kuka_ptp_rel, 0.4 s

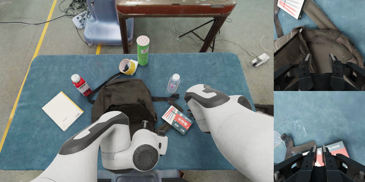R joints -131 -11 125 -151 64 154 -40, 428 -306 66, 19 22 -96, -91 -34 -26, 11. L joints -7 -3 -35 -157 44 164 -28, 325 -46 112, 33 0 -94, -93 19 -33, 40. Camera 222 -31 861, 39 1 -92, -2 -100 -2

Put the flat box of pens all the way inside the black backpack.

R: PTP_REL {A1 1.02, A2 9.54, A3 -4.14, A4 -7.16, A5 -16.57, A6 7.79, A7 33.27}
L: PTP_REL {A1 2.20, A2 15.34, A3 -4.77, A4 15.87, A5 -11.26, A6 -7.27, A7 23.62}
L: GRIP(39.6)
